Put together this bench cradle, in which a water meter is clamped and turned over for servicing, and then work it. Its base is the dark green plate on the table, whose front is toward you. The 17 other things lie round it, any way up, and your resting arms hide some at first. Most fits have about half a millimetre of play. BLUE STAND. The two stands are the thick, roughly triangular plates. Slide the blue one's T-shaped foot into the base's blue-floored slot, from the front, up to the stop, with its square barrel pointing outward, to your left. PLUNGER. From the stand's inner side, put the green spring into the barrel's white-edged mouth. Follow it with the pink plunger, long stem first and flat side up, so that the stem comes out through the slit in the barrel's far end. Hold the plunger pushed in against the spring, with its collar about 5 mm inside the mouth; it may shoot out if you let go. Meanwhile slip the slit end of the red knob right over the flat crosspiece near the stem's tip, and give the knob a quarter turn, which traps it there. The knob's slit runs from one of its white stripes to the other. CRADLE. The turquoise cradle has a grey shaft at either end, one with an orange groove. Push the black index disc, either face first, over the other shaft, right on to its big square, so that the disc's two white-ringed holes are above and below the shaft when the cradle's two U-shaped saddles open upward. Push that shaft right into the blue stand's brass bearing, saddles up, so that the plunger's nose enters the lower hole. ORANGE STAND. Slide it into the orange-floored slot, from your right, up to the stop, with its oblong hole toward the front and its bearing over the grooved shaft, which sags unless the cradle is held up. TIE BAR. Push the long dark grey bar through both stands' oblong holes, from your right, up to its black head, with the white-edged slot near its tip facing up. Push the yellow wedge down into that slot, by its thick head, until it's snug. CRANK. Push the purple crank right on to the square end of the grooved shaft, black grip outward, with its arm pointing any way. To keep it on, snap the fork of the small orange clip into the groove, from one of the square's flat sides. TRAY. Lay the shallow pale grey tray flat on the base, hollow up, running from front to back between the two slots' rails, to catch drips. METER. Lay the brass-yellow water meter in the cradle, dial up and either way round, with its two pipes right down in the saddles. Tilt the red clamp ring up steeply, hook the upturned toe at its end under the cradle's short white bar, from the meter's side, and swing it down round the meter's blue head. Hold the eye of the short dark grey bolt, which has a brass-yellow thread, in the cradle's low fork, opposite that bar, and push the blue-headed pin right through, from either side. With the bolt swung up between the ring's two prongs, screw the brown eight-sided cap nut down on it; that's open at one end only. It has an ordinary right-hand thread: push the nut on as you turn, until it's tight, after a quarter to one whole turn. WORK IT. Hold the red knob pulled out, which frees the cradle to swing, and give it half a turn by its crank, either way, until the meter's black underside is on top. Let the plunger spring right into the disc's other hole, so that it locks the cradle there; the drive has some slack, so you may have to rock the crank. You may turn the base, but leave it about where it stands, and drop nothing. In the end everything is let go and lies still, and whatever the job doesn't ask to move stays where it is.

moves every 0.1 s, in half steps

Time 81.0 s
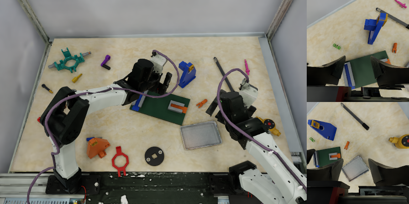C561 R560708355517565574587525458086 L503715399550552569580503440086

L640504508502544495500
L606510508503530497500
L564502505503518497500
L538490505503512497500
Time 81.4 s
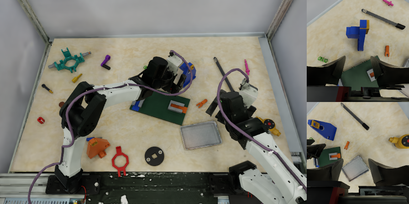C561 R560708355517565574587525458086 L516720400559553561572501430086

L527478503505508496500
L523470504507506495500
L523470504507506495500
L523470504507506495500
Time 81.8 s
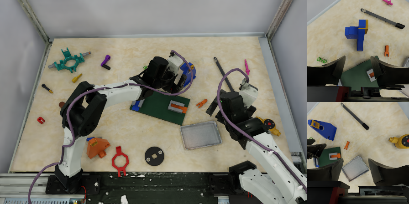C561 R560708355517565574587525458086 L517719400559553560571501429086

L520474503507506495500
L514484499503504497500
L507496497
hold
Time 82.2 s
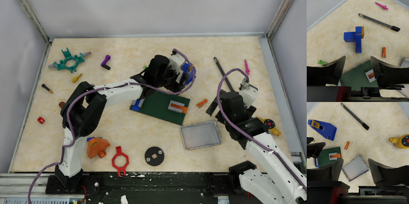C561 R560708355517565574587525458086 L519717400562551560569501428086

hold
hold
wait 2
L511522511500500500460
L520540518500500500460
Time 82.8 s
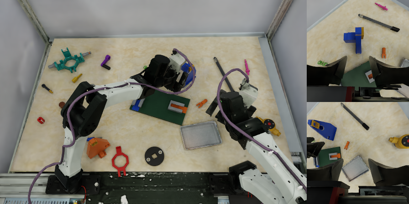C561 R560708355517565574587525458086 L520717401562551560569501428062

L523550521499500498468
L522550519499500498491
L522534517501500497494
L525512520
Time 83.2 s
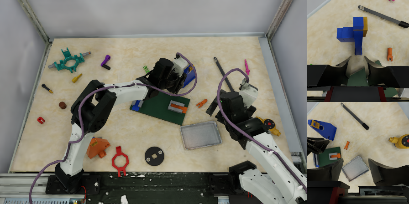C561 R560708355517565574587525458086 L522727403561554558569501428040

L525502520504500494500
L518498512504500494500
L515500511
L514504509
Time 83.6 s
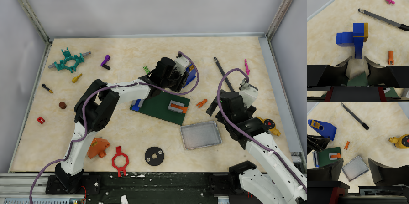C561 R560708355517565574587525458086 L525728405561552559569501427040

L518504512
L518506512
L514508509
L510506505
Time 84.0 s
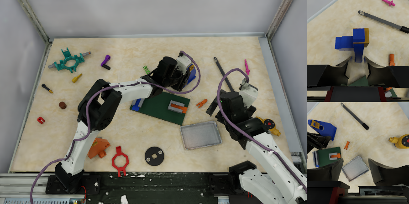C561 R560708355517565574587525458086 L527728407562551559569501427040

L507504502
L504502500
L504500499
hold
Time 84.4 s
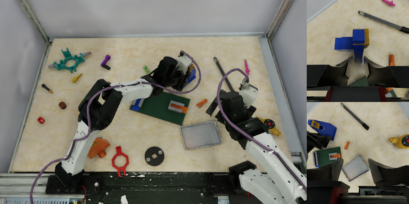C561 R560708355517565574587525458086 L527729408562551559569501427040

L504502499
hold
hold
hold
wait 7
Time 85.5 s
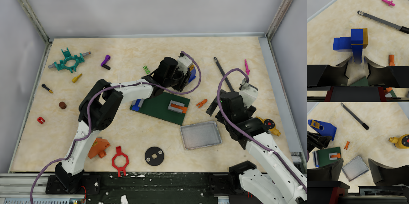C561 R560708355517565574587525458086 L528729407562551559569501427040

L498500501500498500460
L498500501500500500460
L498500501500500500472
L498500501500500500484
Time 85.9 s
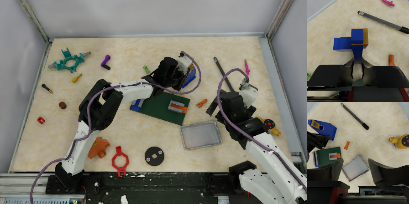C561 R560708355517565574587525458086 L528729407562551559569501427016

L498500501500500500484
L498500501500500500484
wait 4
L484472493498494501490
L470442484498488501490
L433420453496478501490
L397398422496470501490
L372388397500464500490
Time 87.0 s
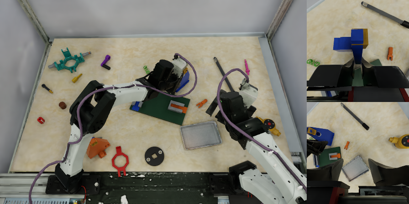C561 R560708355517565574587525458086 L517726399555557561574500433016

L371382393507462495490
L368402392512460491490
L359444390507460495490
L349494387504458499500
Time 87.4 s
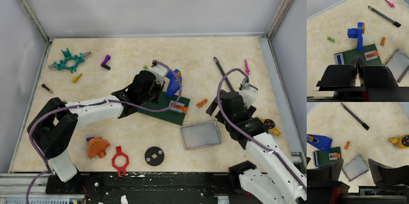C561 R560708355517565574587525458086 L499711381547552571584499445000

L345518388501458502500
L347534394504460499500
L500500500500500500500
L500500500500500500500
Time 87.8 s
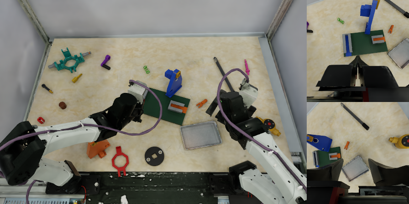C561 R560708355517565574587525458086 L485712368540551576589498455000

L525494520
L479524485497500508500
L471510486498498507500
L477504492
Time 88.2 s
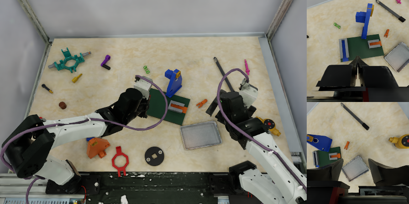C561 R560708355517565574587525458086 L488712370542551575588497453000

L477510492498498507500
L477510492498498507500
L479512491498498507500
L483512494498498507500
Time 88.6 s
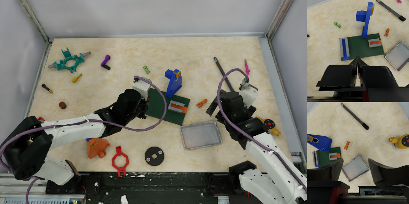C561 R560708355517565574587525458086 L486712369541552575588497453000

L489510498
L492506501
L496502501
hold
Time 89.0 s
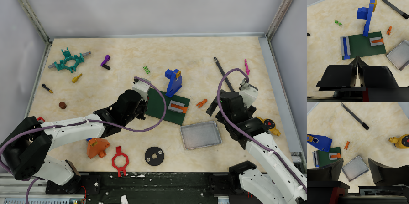C561 R560708355517565574587525458086 L485713369540553575589499454000

hold
hold
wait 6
L510484494491510505514
L519468488483520511506
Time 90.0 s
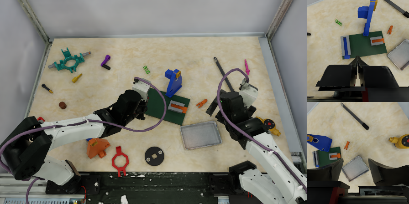C561 R560708355517565574587525458086 L485713368539555574588501453005

L560458522479530508540
L598446561481536501540
L609480589483532500540
L603522589482530503540
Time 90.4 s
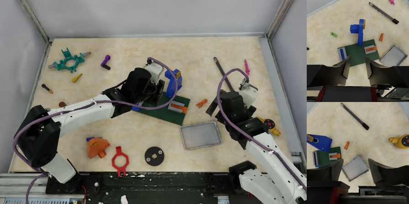C561 R560708355517565574587525458086 L498705380547559566582498443054

L574552564482522505536
L554552546487514501526
L535528523493510498505
L524506512497508497500
